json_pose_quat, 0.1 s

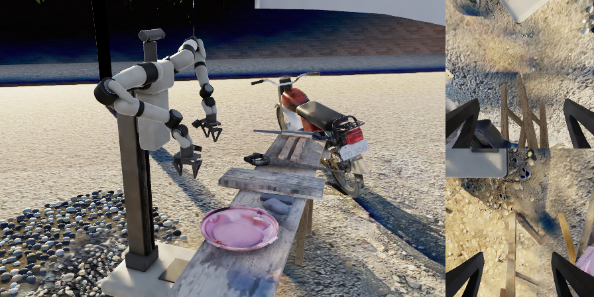R 319 -235 154, 0 1 -100, 100 1 0, 65. L 221 257 155, 0 -1 -100, -80 60 -1, 81. Base. Camera 1021 -1642 845, -34 88 -34, 93 36 0
{"right": {"position": [0.319, -0.235, 0.154], "rotation": [0.004, -0.705, -0.709, -0.005], "gripper": 0.065}, "left": {"position": [0.221, 0.257, 0.155], "rotation": [0.003, 0.448, -0.894, 0.005], "gripper": 0.081}, "base": [0.000, 0.000, 0.000]}

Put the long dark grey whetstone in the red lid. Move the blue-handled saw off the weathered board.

{"right": {"position": [0.325, -0.234, 0.161], "rotation": [-0.003, -0.657, -0.754, -0.005], "gripper": 0.060}, "left": {"position": [0.222, 0.251, 0.160], "rotation": [0.003, 0.428, -0.904, 0.008], "gripper": 0.076}}
